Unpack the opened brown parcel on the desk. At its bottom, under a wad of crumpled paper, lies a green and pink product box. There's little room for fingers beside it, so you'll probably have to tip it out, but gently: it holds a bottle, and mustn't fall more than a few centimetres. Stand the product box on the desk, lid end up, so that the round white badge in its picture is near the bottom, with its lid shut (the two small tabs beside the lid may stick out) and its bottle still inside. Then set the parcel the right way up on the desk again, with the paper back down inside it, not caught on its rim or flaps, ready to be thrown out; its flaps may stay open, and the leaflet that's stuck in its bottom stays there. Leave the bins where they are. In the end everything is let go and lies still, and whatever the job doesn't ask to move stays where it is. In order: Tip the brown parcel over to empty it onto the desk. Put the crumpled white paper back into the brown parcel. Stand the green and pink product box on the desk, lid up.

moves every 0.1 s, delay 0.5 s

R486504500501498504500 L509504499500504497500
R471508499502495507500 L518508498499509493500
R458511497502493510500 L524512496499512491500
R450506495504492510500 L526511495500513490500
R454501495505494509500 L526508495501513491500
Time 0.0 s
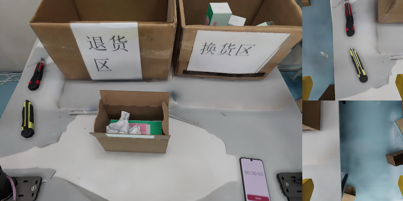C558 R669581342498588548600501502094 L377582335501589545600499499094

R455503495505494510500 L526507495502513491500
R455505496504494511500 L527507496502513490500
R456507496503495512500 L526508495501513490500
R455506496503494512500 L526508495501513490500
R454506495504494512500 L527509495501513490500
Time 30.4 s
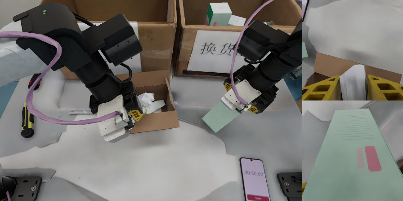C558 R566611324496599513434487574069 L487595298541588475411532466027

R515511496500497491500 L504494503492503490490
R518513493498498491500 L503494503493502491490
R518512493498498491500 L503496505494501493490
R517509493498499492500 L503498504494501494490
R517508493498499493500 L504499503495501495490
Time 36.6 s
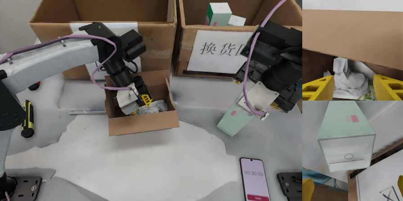C558 R573601322508595529424487564094 L492621318543580459411530464044

R496493503503501503500 L491460493498498493500
R497494502502501502500 L491461494499498493500
R497495502502501502500 L491462494499498493500
R498497501 L492463494500498492500
L493464494500498492500
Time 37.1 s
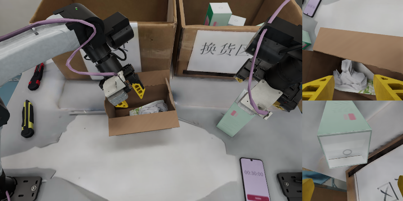C558 R572599322506595531424484563094 L487607316550576458415534461044

L493466494500498493500
L493467494499498493500
L493469495499498494500
L494470495499498494500
L494472495500498494500
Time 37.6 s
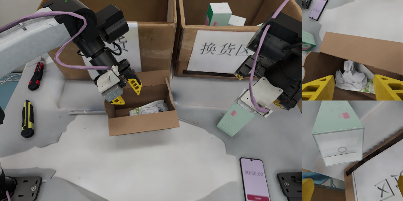C558 R571597323504594533425481563094 L486602316552574458416537460044

L495474495499499494500
L495475495499499495500
L495477495499499495500
L496478496499499495500
L496482496500499495500
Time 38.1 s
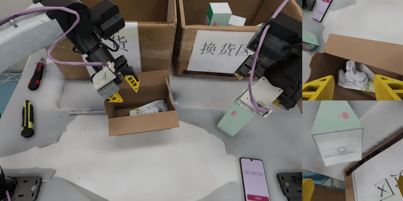C558 R571597323504594533425481563094 L485599316554574459417538459044

L498486497500499497500
L499492498
L501500499
L501504501
L501504501
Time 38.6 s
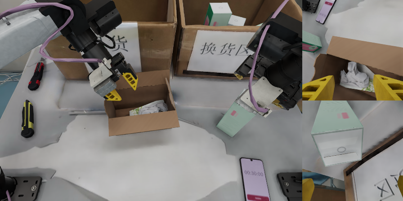C558 R571597323504594533425480563094 L484595315556572459418540459044

L501504501
L501504501
L501504501
L501504501
L501504501
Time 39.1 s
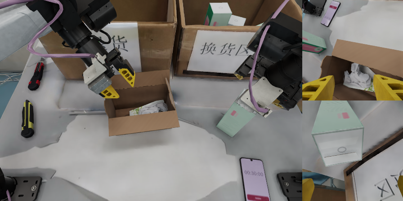C558 R572597323504594533425481563094 L484592314558570459419542458044

L501504501
L501504501
L501504501
L501503501
L501503501
L501503501
L501502500
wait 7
